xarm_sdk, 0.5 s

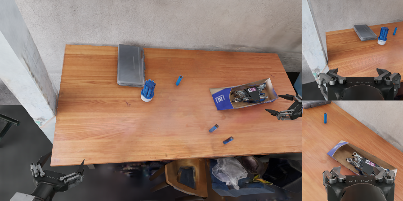R 495 -467 171, 64 27 -72, 61 -75 26, 86. L 308 335 180, 79 -23 -57, -28 -96 0, 102. Camera 150 196 859, 45 -18 -87, -8 -98 16
right.set_servo_cartesian([494.9, -467.5, 171.0, 160.0, -40.0, 52.1])
right.set_gripper_position(715)
left.set_servo_cartesian([307.8, 335.5, 179.7, -179.7, -55.5, -16.4])
left.set_gripper_position(850)

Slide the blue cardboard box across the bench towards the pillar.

right.set_servo_cartesian([542.3, -536.5, 159.3, 156.9, -35.9, 59.4])
right.set_gripper_position(633)
